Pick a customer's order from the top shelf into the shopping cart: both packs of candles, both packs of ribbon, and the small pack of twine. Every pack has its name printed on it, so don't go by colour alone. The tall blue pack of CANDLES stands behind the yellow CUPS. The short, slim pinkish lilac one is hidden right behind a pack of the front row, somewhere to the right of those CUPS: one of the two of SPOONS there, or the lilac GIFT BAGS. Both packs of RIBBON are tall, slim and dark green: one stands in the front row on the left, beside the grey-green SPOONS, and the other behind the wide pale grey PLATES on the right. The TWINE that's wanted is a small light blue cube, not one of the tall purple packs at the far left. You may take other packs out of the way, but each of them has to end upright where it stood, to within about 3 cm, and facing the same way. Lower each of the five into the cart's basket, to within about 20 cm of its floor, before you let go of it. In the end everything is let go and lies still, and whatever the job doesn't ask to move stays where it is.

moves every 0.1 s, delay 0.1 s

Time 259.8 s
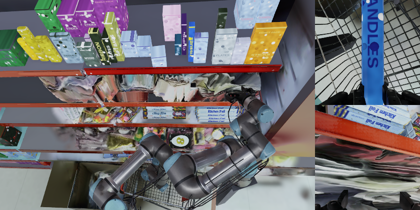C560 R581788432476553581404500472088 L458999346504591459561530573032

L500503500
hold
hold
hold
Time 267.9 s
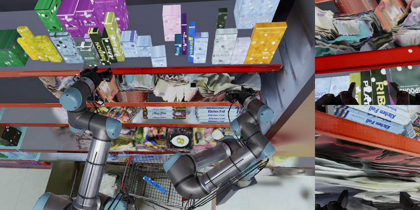C560 R581788432476553581404500472088 L415712424513548587402495517063

L489428531515490494500
L491443525512492495500
L494459519509494496500
L497476511505497498500
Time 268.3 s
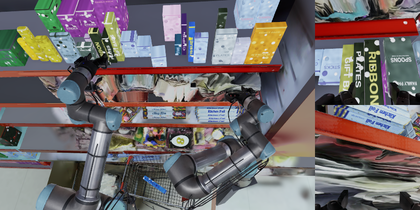C560 R581788432476553581404500472088 L412696430508538592400498509063

L499488506503499499500
L500494503
L500497502
hold
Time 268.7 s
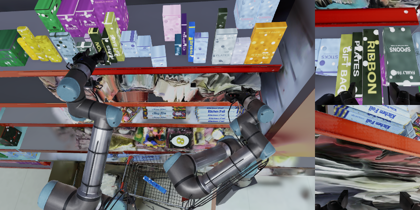C560 R581788432476553581404500472088 L412692432507534594400499508063

hold
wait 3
L500497503
L500493507
L500488513499499500500
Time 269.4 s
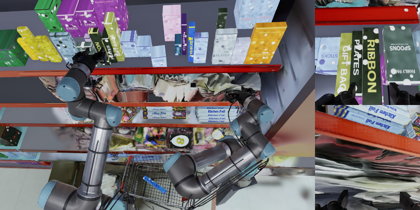C560 R581788432476553581404500472088 L412691433507534594400499508063

L501483519
L501480523
L501479526
L501479527
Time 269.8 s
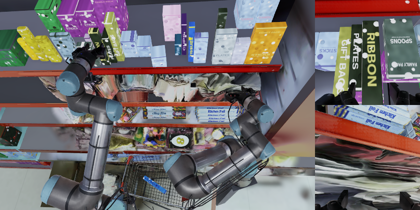C560 R581788432476553581404500472088 L412687437507534594400499507063

L501480528
L501483525
L501485522
L501490516500500500460
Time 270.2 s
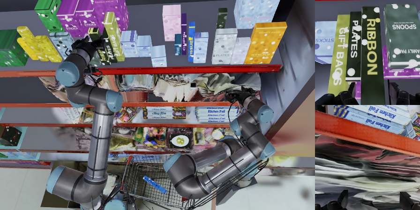C560 R581788432476553581404500472088 L413682443506535594400499507063

L501494510500500500460
L501497506500500500460
L500499503
L500499501499500500460
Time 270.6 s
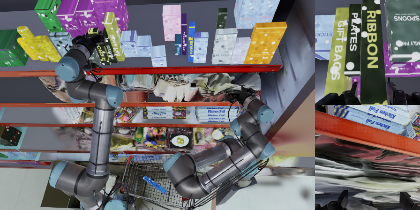C560 R581788432476553581404500472088 L413680446506534594400499507047

L500500501499500500461
L500500500499500500464
L500500500500500500464
L500500500500500500464
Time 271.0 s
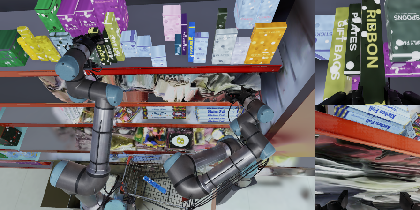C560 R581788432476553581404500472088 L413680446506535593400499507036

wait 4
L500498496499500500490
L500495493497500500490
L500487483498501498490
L502479475500502496490
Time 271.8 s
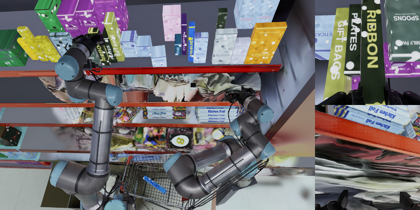C560 R581788432476553581404500472088 L413680446506536593400499507036

L504469462504505492490
L505459451509507489490
L505450439510512487490
L504447433511515486490
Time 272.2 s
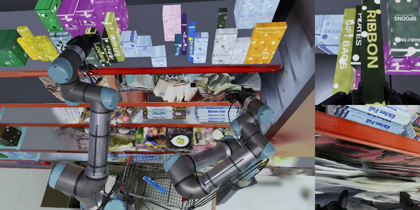C560 R581788432476553581404500472088 L413674438511533594401505510036

L503458447508513489490
L502471462506510493490
L501483477503506496490
L500491488502503498490
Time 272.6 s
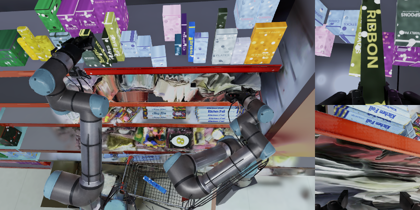C560 R581788432476553581404500472088 L414663425524525594403513521036

L500495493
L500497496
L500498498
hold
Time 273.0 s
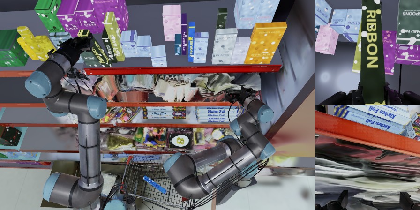C560 R581788432476553581404500472088 L414662423526523594404514523036

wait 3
L500502500
L502508499499501501490
L505517497498502502490
L508528494497504504490
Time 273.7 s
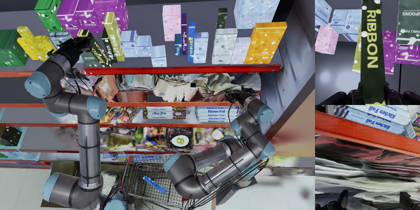C560 R581788432476553581404500472088 L414662423526524594404514523036

L512540491495506505490
L515554487494508506490
L517567483493509507490
L519581477492510508490
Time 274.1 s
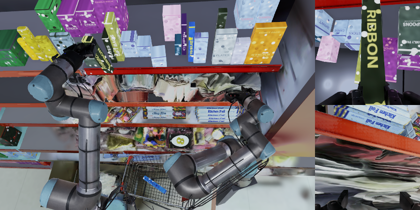C560 R581788432476553581404500472088 L416671421529528592404511527036

L520594472492511509490
L520606466492512509490
L520617461491513510490
L519627456491514510490
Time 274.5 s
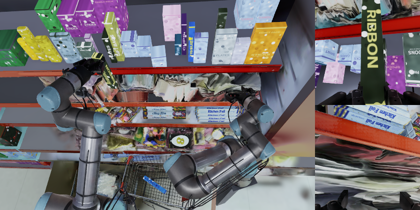C560 R581788432476553581404500472088 L421692415535536587406507535036

L514600465493511507490
L513605462493511507490
L512609458493512507490
L512620453493512507490
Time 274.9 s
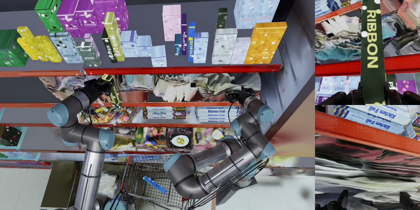C560 R581788432476553581404500472088 L424718405540544580410503543036

L510597461494510506490
L509601459494510505490
L508601458494510505490
L507605456494510505490
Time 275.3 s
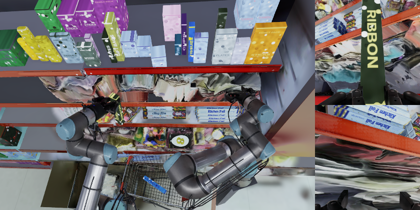C560 R581788432476553581404500472088 L426743395544550574414500551036

L507604455494510505490
L506595459495509504490
L504580465496508503490
L503559474497506502490
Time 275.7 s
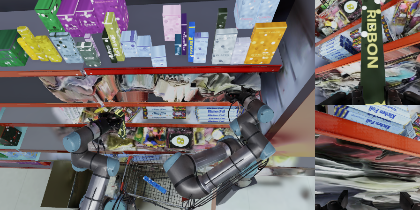C560 R581788432476553581404500472088 L428767385548555568418499558036

L502539483498504501490
L501523490
L501512494
L500506497
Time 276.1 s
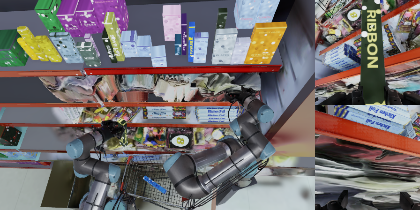C560 R581788432476553581404500472088 L428778380550557565421500561036

L500503498
hold
hold
hold
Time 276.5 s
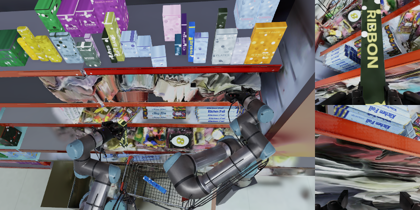C560 R581788432476553581404500472088 L428780379550558565421500561036

L501502503
L504511510499501502490
L509524520498502503490
L514543532496504505490
L519563543494506506490
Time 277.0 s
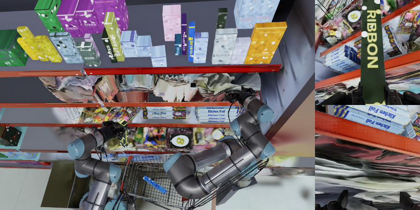C560 R581788432476553581404500472088 L429782381550558564421499562036

L524584550493508507490
L527605554491510508490
L529624553490512509490
L523601540492510507490
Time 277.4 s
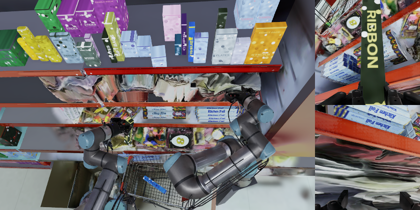C560 R581788432476553581404500472088 L434800393550565558425498566036

L522614534491511508490
L521627526490512508490
L516604518492510507490
L516621511490511507490
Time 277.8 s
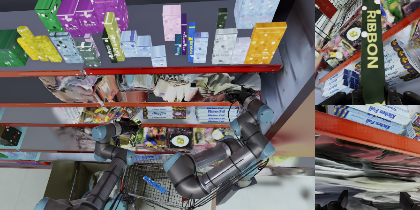C560 R581788432476553581404500472088 L440828402550572548432499573036

L514635501489513507490
L511610498491510506490
L509624487490512506490
L506632474490513506490
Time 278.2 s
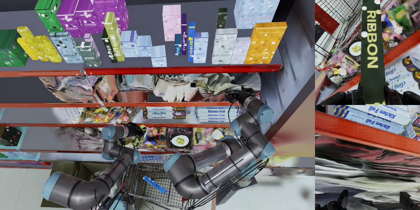C560 R581788432476553581404500472088 L443857403550578537439501579036

L504606476492511505490
L502614464490512505490
L499617453490513505490
L495622441488514505490
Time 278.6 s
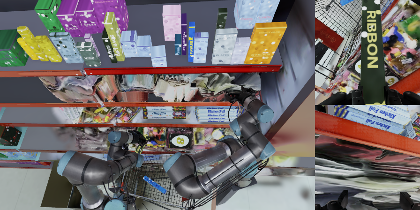C560 R581788432476553581404500472088 L444885398549583526447505585036

L495596450491511504490
L493591443491511504490
L491584439491511503490
L489580434491511503490
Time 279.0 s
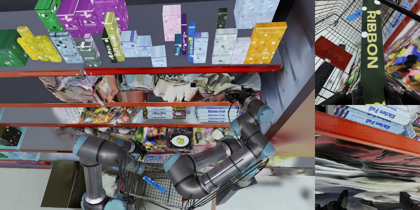C560 R581788432476553581404500472088 L443910385548586515455510589036

L488574432491511503490
L488563437491510502490
L490549446493508502490
L492535459495506501490
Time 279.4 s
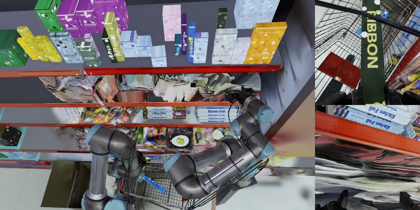C560 R581788432476553581404500472088 L440928370547588504463515592036

L495522473497504501490
L497513484498502500490
L499507492
L500504496
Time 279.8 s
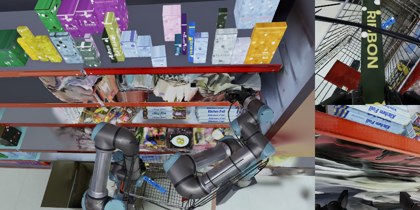C560 R581788432476553581404500472088 L438934362546589499467518593036

L500502498
hold
hold
L502508502499501501490
